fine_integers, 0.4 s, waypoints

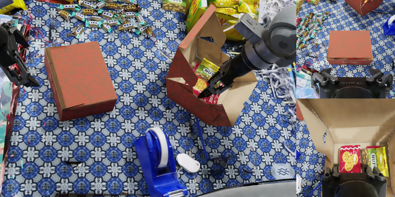R 463 -211 44, 6 28 -96, 76 -63 -14, 56. L 467 220 132, 11 -51 -85, -98 -21 0, 101. Camera 7 217 855, 45 -28 -85, -13 -96 25
46255,-21106,4403,-26386,-12067,-2501,5609,46676,22028,13238,21315,-17126,5931,10119

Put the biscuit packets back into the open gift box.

46356,-20591,2135,-26437,-11940,-2423,7109,46670,22016,13226,21306,-17144,5919,10180
